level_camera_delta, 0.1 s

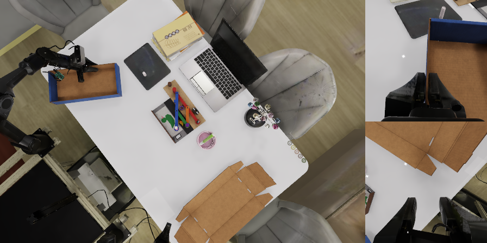R -66 917 -374, 19 93 30, -31 35 -88, 35. L -420 1000 345, 67 74 5, 13 -4 -99, 2. Camera 1063, 0 100 9, 100 0 0

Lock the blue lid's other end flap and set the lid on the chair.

R519509476509515501501 L467513540503490504498
